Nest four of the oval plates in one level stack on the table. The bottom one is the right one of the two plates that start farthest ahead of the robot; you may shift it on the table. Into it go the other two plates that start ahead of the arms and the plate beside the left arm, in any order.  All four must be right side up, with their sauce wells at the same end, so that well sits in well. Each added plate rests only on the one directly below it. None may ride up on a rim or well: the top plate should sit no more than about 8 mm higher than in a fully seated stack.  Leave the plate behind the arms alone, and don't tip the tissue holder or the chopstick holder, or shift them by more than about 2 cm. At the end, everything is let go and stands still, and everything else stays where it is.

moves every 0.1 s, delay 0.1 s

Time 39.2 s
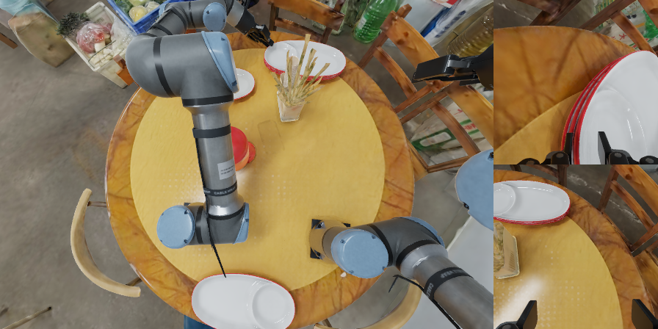C576 R589587316506589546599499489087 L513672429575566490551433446026

hold
L495497500
L491493501
L482485501
L475477502
L460470500
L447466498
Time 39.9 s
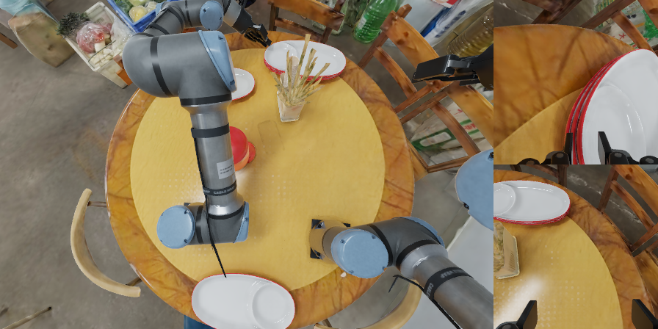C576 R589587316506589546599499489087 L509669429575565490551433446026

L427465492
L411464488
L398466484501501500500
L389468480
L384472477
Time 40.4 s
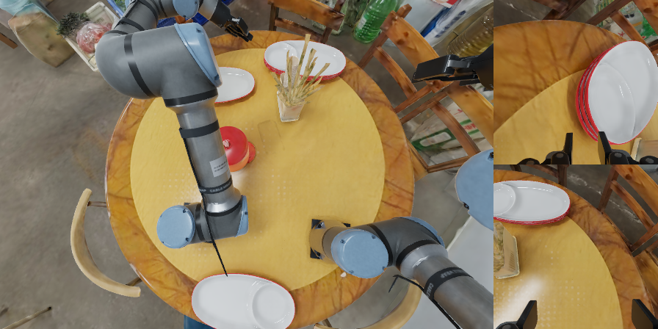C576 R589587316506589546599499489087 L484660425575566490551433446026

L382475475501502500500
L380478474
L379481473
L379485471501502501500
L379489470
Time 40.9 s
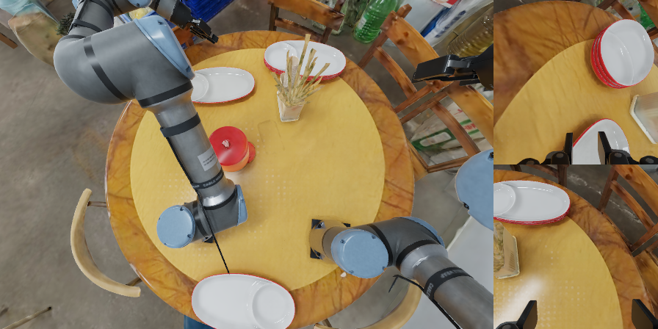C576 R589587316506589546599499489087 L444654417575566489550433445026

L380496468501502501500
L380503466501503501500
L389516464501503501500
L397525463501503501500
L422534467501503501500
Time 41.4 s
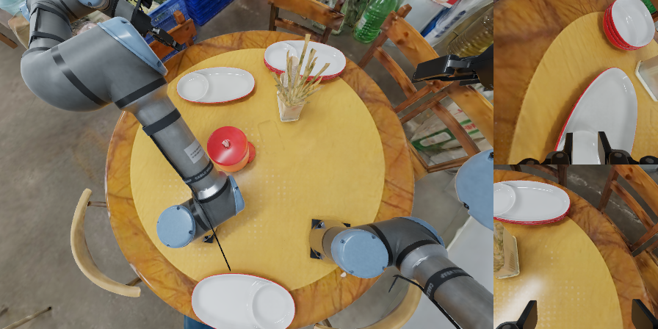C576 R589587316506589546599499489087 L413656407574567488550435443026

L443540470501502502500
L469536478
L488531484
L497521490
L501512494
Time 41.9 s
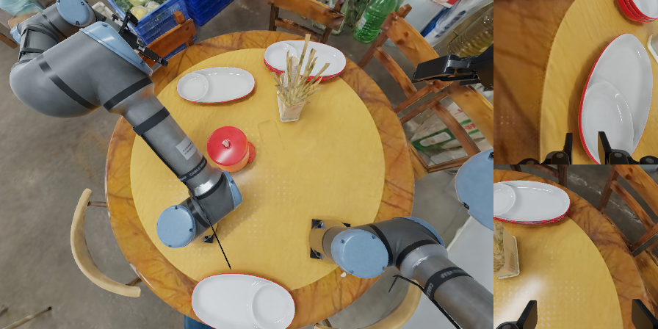C576 R589587316506589546599499489087 L400666400573568487549436442026

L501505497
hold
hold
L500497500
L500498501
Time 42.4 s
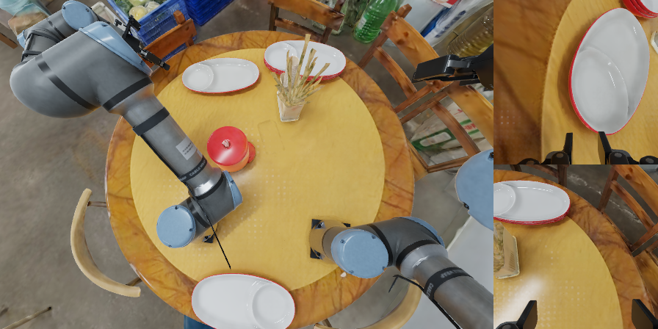C576 R589587316506589546599499489087 L401668399572568487550436442026

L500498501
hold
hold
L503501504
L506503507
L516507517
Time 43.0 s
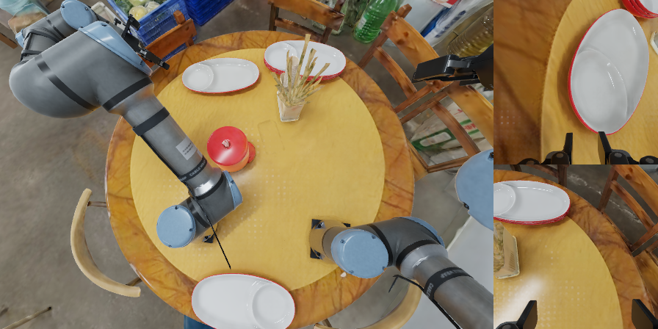C576 R589587316506589546599499489087 L401667399572568487550436441026

L525512526
L535520530
L543526531
L543530522
L541532513
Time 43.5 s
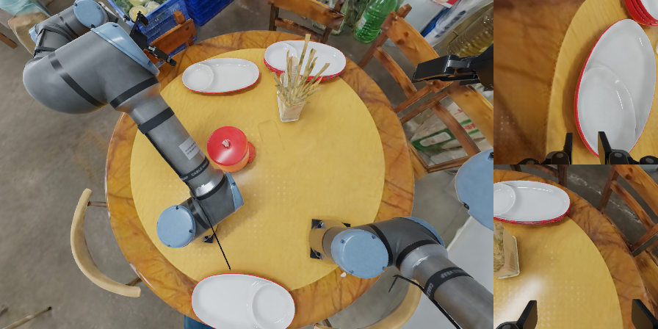C576 R589587316506589546599499489087 L409671407572568487550436441026

L534529505
L529527500
L523522498
L518518497
L513513498500500499473
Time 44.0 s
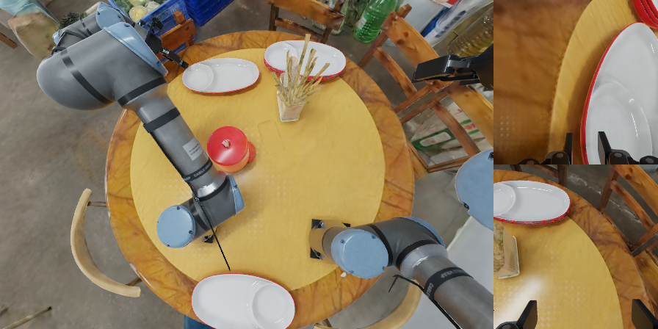C576 R589587316506589546599499489087 L418679409572568487550436441026

L508509498500500499473
L505505499500500499473
L503504499
L503503499500500500485
L502503499500500500495
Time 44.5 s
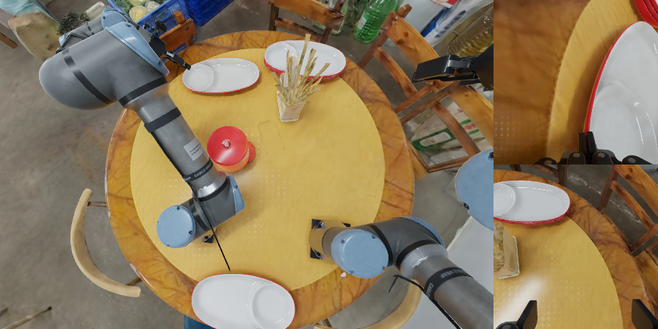C576 R589587316506589546599499489087 L420680408573568487550436441004

L502502499500500500495
L501502499500500500495
L501502499
L500502499
hold
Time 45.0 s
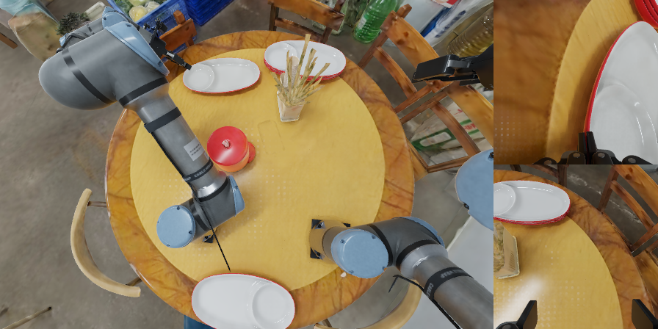C576 R589587316506589546599499489087 L420680408573568488550436441004

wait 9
L500497499
L500492499
L504479499499502500495
L509466500499505500495
L523449506500508501495
L536438510500511501495
L556437519500508500495
L572439526500505500495
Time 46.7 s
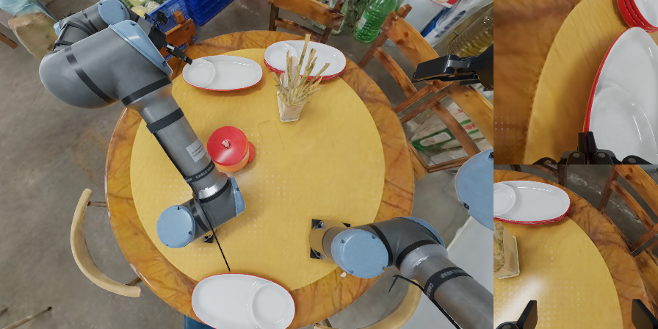C576 R589587316506589546599499489087 L427668410572567482546436439004

L586451532500500500495
L596461535500496500495
L603472534500495500495
L607481533501495500495
L610488529501497500495
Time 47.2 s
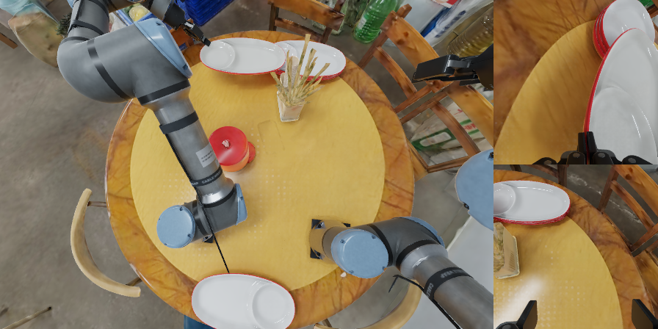C576 R589587316506589546599499489087 L454657420572567483546435439004

L612492525501500500495
L613496521500504500495
L614500517500508500495
L610504514500511500495
L607505511500513500495
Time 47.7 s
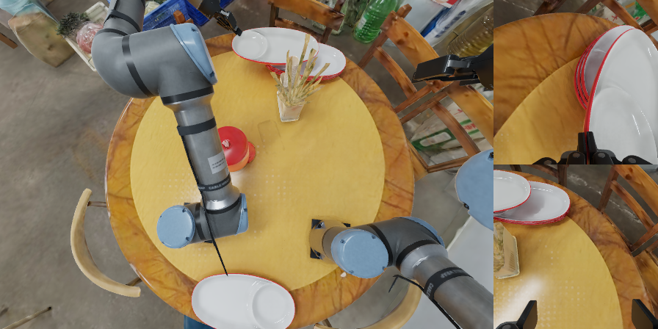C576 R589587316506589546599499489087 L487655427571568481544436438004

L593506508500513500495
L581507506500512500495
L561506504500509500495
L545506503500507500495
L529504502499504500495
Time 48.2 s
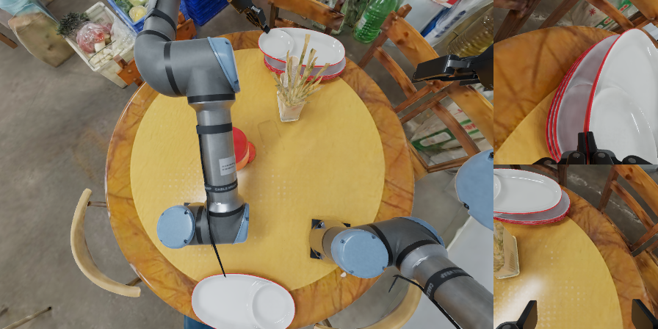C576 R589587316506589546599499489087 L513657430568568472536436432004

L517503501
L509502501
L504501500
hold
hold
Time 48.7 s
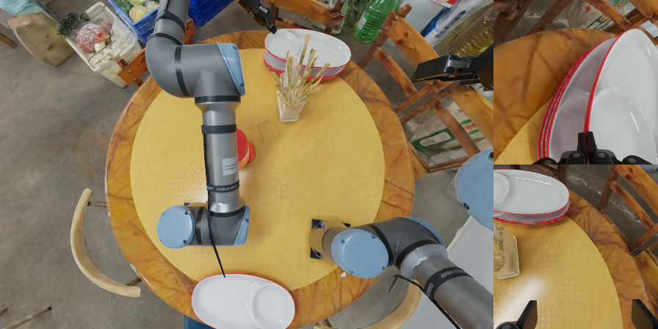C576 R589587316506589546599499489087 L517658430568567471535435432004

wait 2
L500502501501500499495
L501505502502499498495
L501511503502499496495
L501517503503499496495
L500519503503499496495
L499521502502499497495
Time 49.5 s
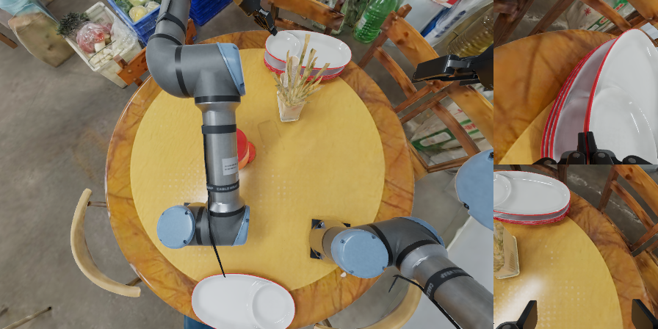C576 R589587316506589546599499489087 L517662431570566472534435432004

L498520501
L498519501
L498517500
L498515500
L498512500500500500523
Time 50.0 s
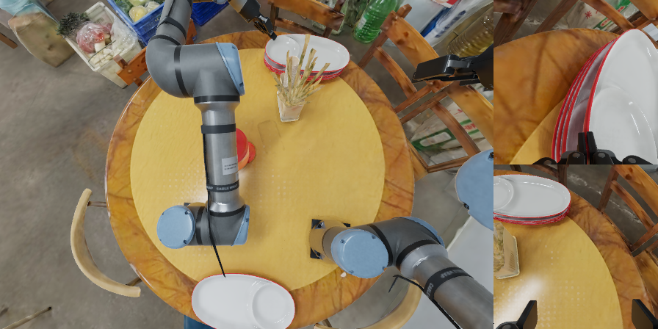C576 R589587316506589546599499489087 L517667431571565473533435431004

L498507500500500500523
L498504500500500500523
L498503500500500500523
L498502500500500500512
L498502500
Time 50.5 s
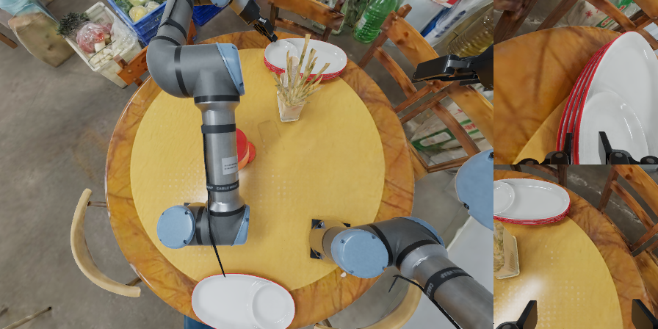C576 R589587316506589546599499489087 L517669431571565473533435431027

L498501500
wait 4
L497496502
L493493503
L485482505
L477472507
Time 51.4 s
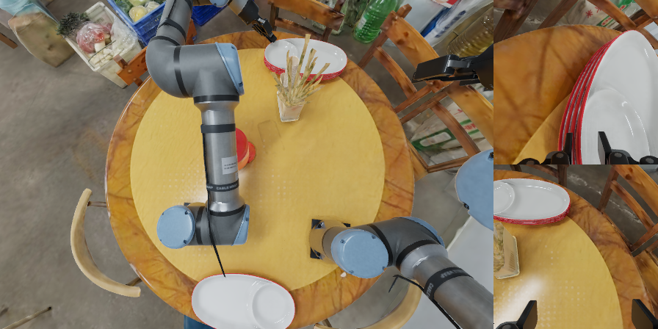C576 R589587316506589546599499489087 L516668431571565473533435431026

L469456503
L462442499
L461437495
L462433494
L469444494501500500540
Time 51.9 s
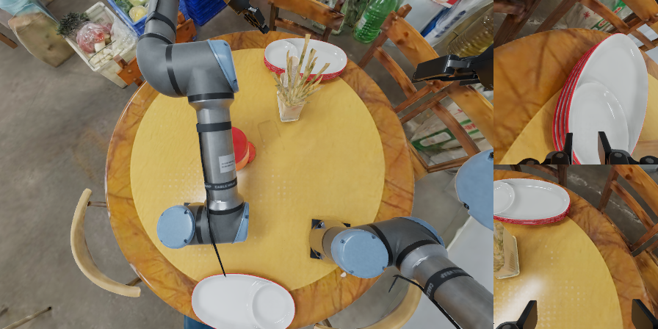C576 R589587316506589546599499489087 L506655431571565473533435432026

L476456495501500500540
L485469497501500500540
L491480498501500500540
L496488499501500500540
L498492499501500500532
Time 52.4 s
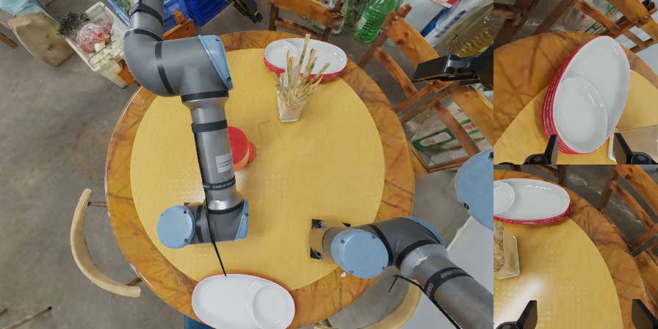C576 R589587316506589546599499489087 L500645430571565473533435431066

L499494500501500500521
L500495500500500500521
L500497500500500500512
L500498500
hold
